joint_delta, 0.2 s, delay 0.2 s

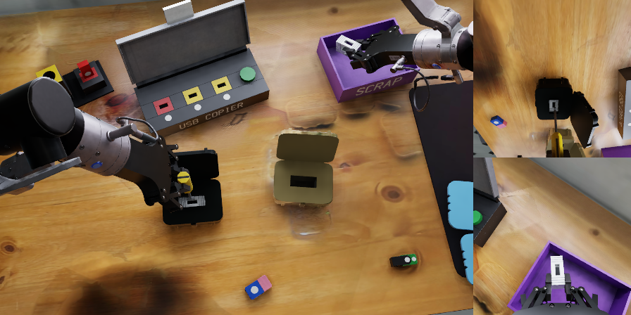R joints 49 44 -52 -69 37 35 35, 595 -216 63, 49 49 -72, 70 -71 -1, 17. L joints -114 49 128 -113 112 -31 32, 355 81 136, 2 -47 -88, 100 5 0, 16. Camera 125 14 812, 36 -2 -93, -5 -100 0

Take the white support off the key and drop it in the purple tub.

R488488493522494476497485 L516507481500512489504484
